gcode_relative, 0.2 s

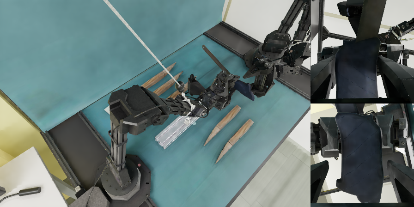R -69 -73 209, 37 93 -5, -26 5 -97, 65. L -37 -63 199, -3 -100 -8, 21 -8 97, 45. Camera -211 496 792, 42 -37 -83, -66 -75 0

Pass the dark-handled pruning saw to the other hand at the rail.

T1 G91 G1 X-2.8 Y-7.4 Z3.9 A-2.3 B-0.7 C4.5 S65.6
T2 G91 G1 X-2.9 Y27.8 Z0.2 A0.0 B0.0 C0.0 S0.2
